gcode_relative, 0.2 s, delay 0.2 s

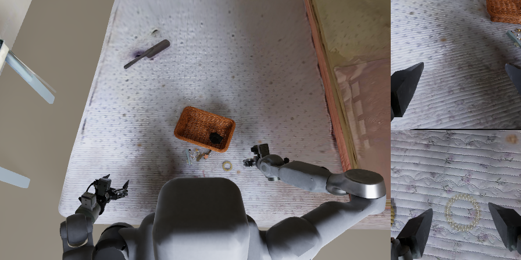R 459 -272 44, 42 10 -90, 24 -97 0, 67. L 290 340 252, 77 -21 -60, -25 -97 1, 88. Camera -34 6 1380, 44 1 -90, 2 -100 0

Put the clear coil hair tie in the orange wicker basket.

T1 G91 G1 X0.3 Y0.8 Z-0.3 A0.0 B0.0 C0.0 S67.5
